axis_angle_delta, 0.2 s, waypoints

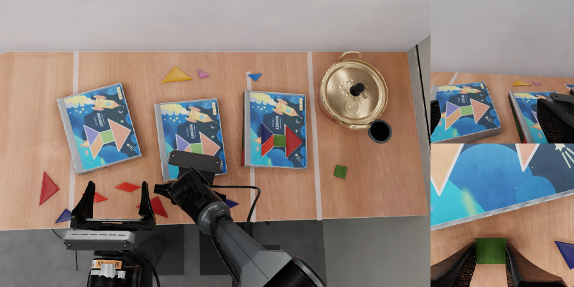R 177 6 13, -1 -2 -100, -14 -99 2, 28. L 184 150 157, 98 -2 -20, 0 -100 9, 100. Camera 146 5 853, 19 -7 -98, 1 -100 7

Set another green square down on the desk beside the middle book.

right position: 0.0 0.3 0.2; rotation: 0.93 -0.22 -0.30 0.9; gripper: 1.8
left position: 0.0 0.0 0.0; rotation: -0.77 -0.63 -0.09 0.1
